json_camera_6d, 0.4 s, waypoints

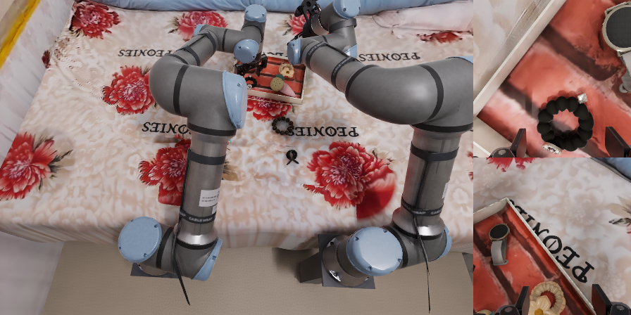R 239 -476 1104, -31 -6 95, 76 -61 22, 63. L 58 -350 1183, -2 43 90, 89 -40 21, 77. Camera 932, 0 -46 -89
{"right": {"position": [0.239, -0.476, 1.104], "rotation": [-0.564, -0.792, -0.234, 0.764, -0.608, 0.216], "gripper": 0.063}, "left": {"position": [0.058, -0.350, 1.183], "rotation": [-0.446, -0.811, 0.378, 0.895, -0.396, 0.206], "gripper": 0.077}}

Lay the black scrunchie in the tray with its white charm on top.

{"right": {"position": [0.239, -0.476, 1.105], "rotation": [-0.564, -0.792, -0.233, 0.764, -0.608, 0.216], "gripper": 0.063}, "left": {"position": [0.026, -0.398, 1.095], "rotation": [-0.446, -0.813, 0.375, 0.895, -0.396, 0.205], "gripper": 0.077}}
